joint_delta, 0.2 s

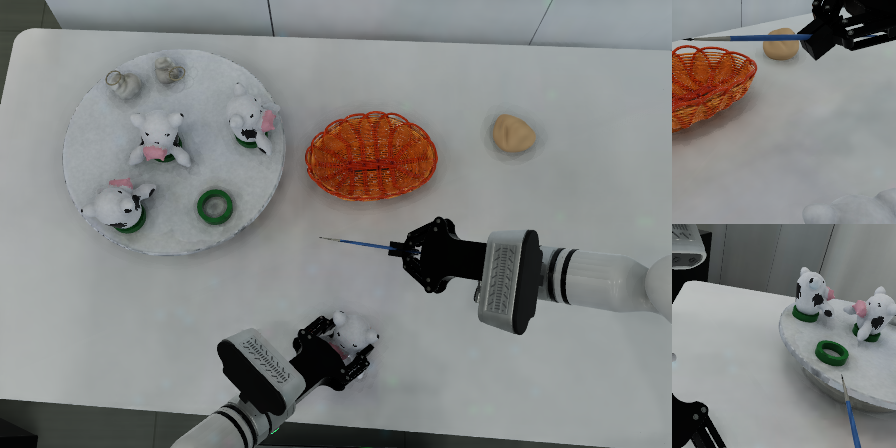R joints 16 94 -111 -76 -78 -53 82, 351 -80 135, 27 79 -56, 96 -14 26, 3. L joints 31 -127 130 89 124 27 -112, 253 -20 45, 55 -61 -57, -71 -70 7, 51. Camera 148 -3 925, 29 0 -96, 1 -100 0

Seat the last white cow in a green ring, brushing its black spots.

R500500500500500500500497 L506496498505516505495459
